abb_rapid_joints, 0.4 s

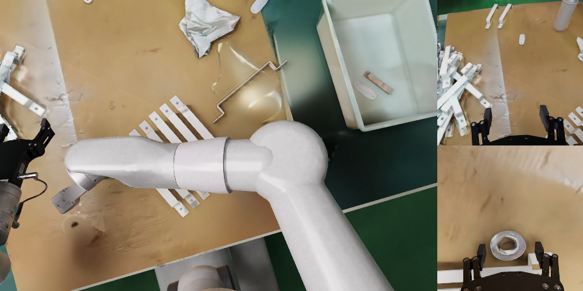R joints 68 -6 -101 -64 11 45 58, 349 132 42, -3 9 -100, 91 42 1, 70. L joints -8 53 16 -131 -86 46 50, 458 231 273, 80 -11 -59, -13 -99 0, 70. Camera 300 -80 874, 5 -6 -100, -27 -96 4
T_ROB_R: MoveAbsJ [67.6,-5.8,-101.1,-64.2,10.5,44.6,57.9], vmax, fine, tool0;
T_ROB_R: g_MoveTo 69.8;
T_ROB_L: MoveAbsJ [-8.1,53.0,16.4,-130.7,-86.2,46.2,49.8], vmax, fine, tool0;
T_ROB_L: g_MoveTo 70.5;

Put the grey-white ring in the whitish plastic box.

T_ROB_R: MoveAbsJ [63.6,-4.1,-100.3,-61.8,10.7,39.6,54.9], vmax, fine, tool0;
T_ROB_R: g_MoveTo 29.9;
T_ROB_L: g_MoveTo 70.6;
